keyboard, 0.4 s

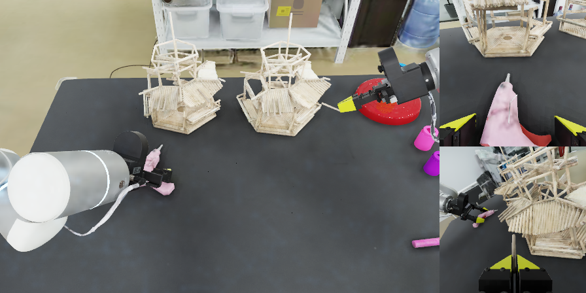R 276 567 626, -87 49 3, 28 44 85, 3. L -177 674 535, 25 71 66, 94 0 -35, 84. Camera 690, -1 74 67, 100 2 0

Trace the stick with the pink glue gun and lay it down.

R> a11 r7 w28 k6 e14 x3
